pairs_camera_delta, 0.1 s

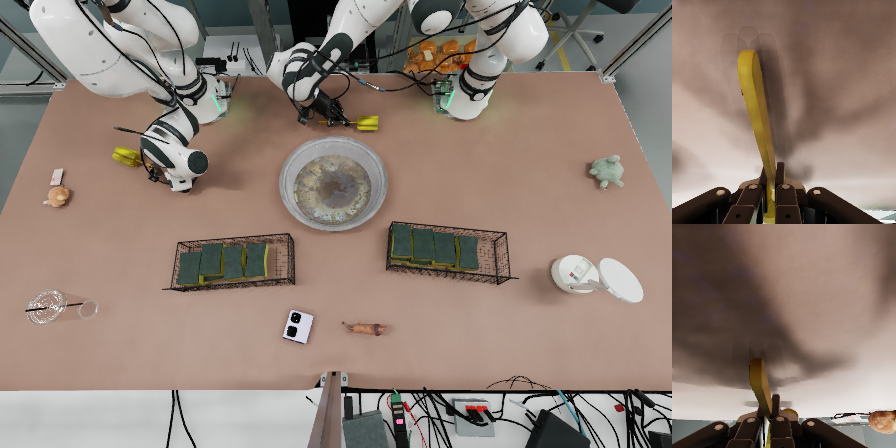R -693 -217 1061, -78 -8 62, -34 89 -31, 6. L 43 -401 1110, 74 32 60, 13 -93 34, 8. Camera 931, -1 -34 -94

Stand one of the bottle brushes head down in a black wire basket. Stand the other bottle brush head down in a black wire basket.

R: position x=+4 y=-13 z=-12 rotation rx=-0.4 ry=+0.7 rz=-0.3 grip=-6 | L: position x=+8 y=-10 z=-41 rotation rx=+0.9 ry=-1.9 rz=+0.2 grip=-8
